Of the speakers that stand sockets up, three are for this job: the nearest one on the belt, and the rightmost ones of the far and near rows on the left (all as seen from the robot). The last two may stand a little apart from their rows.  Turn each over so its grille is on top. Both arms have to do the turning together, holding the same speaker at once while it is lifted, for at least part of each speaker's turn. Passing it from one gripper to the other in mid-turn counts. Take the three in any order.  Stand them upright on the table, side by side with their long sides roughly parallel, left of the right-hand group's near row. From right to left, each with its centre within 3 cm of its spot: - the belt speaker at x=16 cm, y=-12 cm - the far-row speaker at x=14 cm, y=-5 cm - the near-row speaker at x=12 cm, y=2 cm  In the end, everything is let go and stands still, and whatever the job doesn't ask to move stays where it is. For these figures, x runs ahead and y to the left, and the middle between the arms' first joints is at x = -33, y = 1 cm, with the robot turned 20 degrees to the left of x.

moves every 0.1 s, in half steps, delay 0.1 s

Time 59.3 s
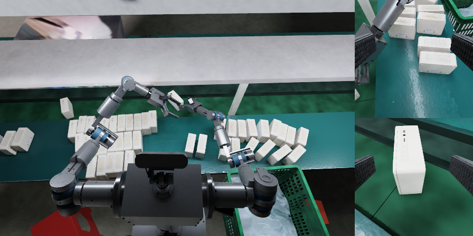C558 R511819487454553571584499555092e579773349 L509762423578562491488500401092e396737375

R488520508500504500490
R488520508500502500490
R490522509500502500492
R492522509
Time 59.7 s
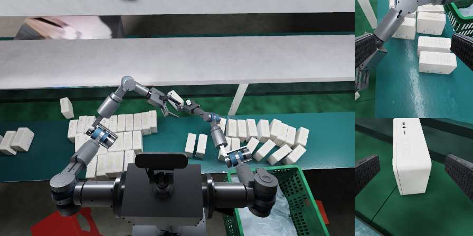C558 R509824489457553573585499552082e575772350 L509762423578562491488500401092e396737375

R492522509
R492522509
R489520505
R488518503
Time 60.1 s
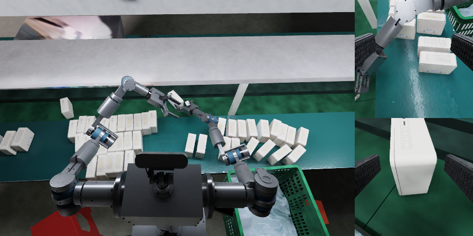C558 R507829490457553573585499552082e572770351 L509762423578562491488500401092e396737375

R485510498
R481502491
R490500493500498500460
R497502497500498500460
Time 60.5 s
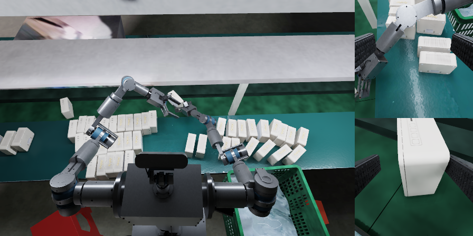C558 R504830490456553573585498552070e570770352 L509762423578562491488500401092e396737375

R500500500499500502460
R500498500500500500460
R500500500500500500460
R500502500500500500460
